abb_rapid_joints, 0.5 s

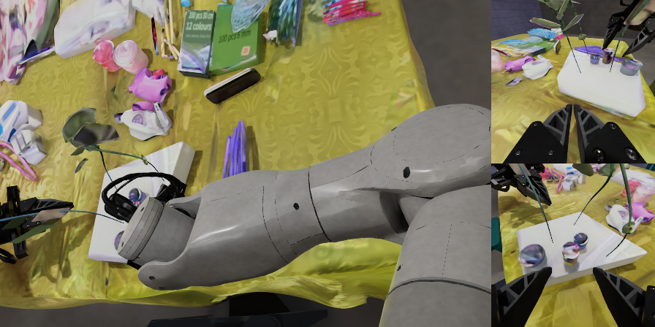R joints -29 -73 -8 -108 87 29 -45, 316 190 79, 37 59 -71, 84 -54 -1, 63. L joints 79 -29 -77 -51 -35 -21 -87, 367 404 66, 29 -81 -51, -94 -34 0, 3. Camera 116 -227 704, 38 34 -86, -3 -93 -37
T_ROB_R: MoveAbsJ [-29.1,-73.5,-8.1,-108.3,86.9,29.4,-44.7], vmax, fine, tool0;
T_ROB_R: g_MoveTo 62.9;
T_ROB_L: MoveAbsJ [78.9,-28.8,-76.9,-51.3,-35.3,-20.8,-87.3], vmax, fine, tool0;
T_ROB_L: g_MoveTo 2.8;

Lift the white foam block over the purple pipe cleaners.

T_ROB_R: MoveAbsJ [-26.2,-68.8,-11.7,-107.6,78.9,26.8,-31.2], vmax, fine, tool0;
T_ROB_R: g_MoveTo 64.1;
T_ROB_L: MoveAbsJ [74.3,-28.0,-68.5,-51.3,-36.3,-21.7,-84.9], vmax, fine, tool0;
T_ROB_L: g_MoveTo 1.7;
